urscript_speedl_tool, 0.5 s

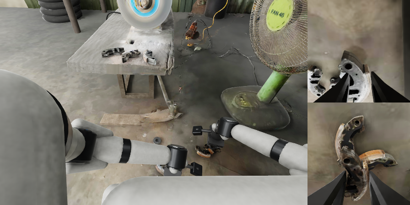R 294 699 379, 2 100 0, 30 -1 95, 31. L 83 693 242, 2 100 -1, -24 -1 -97, 29. Base. Camera 775, 0 72 69, 100 0 0

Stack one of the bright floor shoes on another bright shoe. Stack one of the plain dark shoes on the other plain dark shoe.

speedl(in_tool([0.053, -0.023, -0.017, 0.00, 0.02, 0.67]), a=5) # right
rq_move(255) # right
speedl(in_tool([-0.100, -0.052, -0.010, 0.02, -0.01, 1.20]), a=5) # left
rq_move(255) # left
set_base([0.000, 0.000, 0.000])
